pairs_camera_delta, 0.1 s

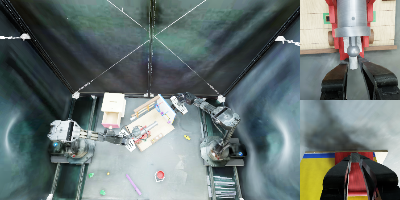R 175 93 1275, -24 56 80, 57 74 -35, 12. L -127 286 1191, 28 23 93, 58 73 -35, 14. Camera 1248, 2 -44 -90

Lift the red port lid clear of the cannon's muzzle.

R: position x=-1 y=+7 z=+9 rotation rx=-0.4 ry=+0.3 rz=-0.2 grip=-3 | L: position x=+0 y=+0 z=+0 grip=-4
